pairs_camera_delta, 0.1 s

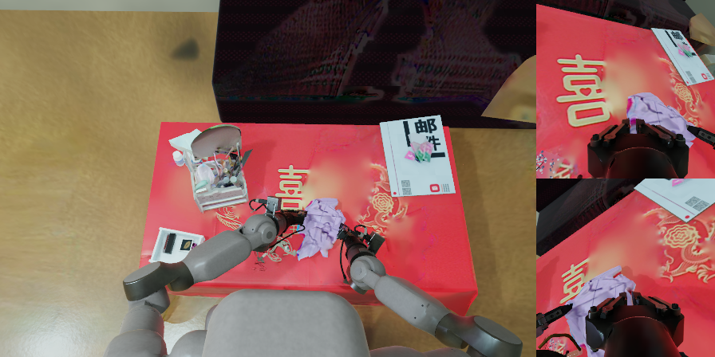R 261 161 1396, -8 -36 93, 85 46 25, 9. L 134 119 1416, 54 -12 83, 84 13 -53, 10. Camera 1426, -1 -40 -92

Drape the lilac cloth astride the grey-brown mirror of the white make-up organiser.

R: position x=-7 y=-24 z=-47 rotation rx=+0.3 ry=-0.3 rz=+0.0 grip=-9 | L: position x=-3 y=-27 z=-49 rotation rx=+1.1 ry=+0.1 rz=-0.5 grip=-10
